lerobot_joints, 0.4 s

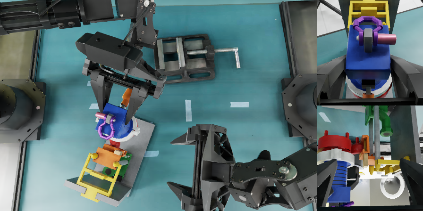R joints 29 1 10 -31 50 -129, -158 -22 227, 9 64 -76, -99 13 -1, 74. L joints 14 19 -9 -49 112 118, -61 96 250, -80 31 -52, 36 93 1, 46. Camera -142 2 673, 23 2 -97, -1 -100 -2
{"right_j1.pos": 29.3, "right_j2.pos": 1.1, "right_j3.pos": 10.5, "right_j4.pos": -30.6, "right_j5.pos": 50.2, "right_j6.pos": -129.4, "right_grip.pos": 95, "left_j1.pos": 14.1, "left_j2.pos": 19.0, "left_j3.pos": -8.5, "left_j4.pos": -49.0, "left_j5.pos": 112.4, "left_j6.pos": 118.3, "left_grip.pos": 60}

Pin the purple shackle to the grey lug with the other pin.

{"right_j1.pos": 29.3, "right_j2.pos": 1.1, "right_j3.pos": 10.5, "right_j4.pos": -30.6, "right_j5.pos": 50.2, "right_j6.pos": -129.5, "right_grip.pos": 96, "left_j1.pos": 14.1, "left_j2.pos": 20.9, "left_j3.pos": -5.8, "left_j4.pos": -47.8, "left_j5.pos": 109.9, "left_j6.pos": 121.4, "left_grip.pos": 42}
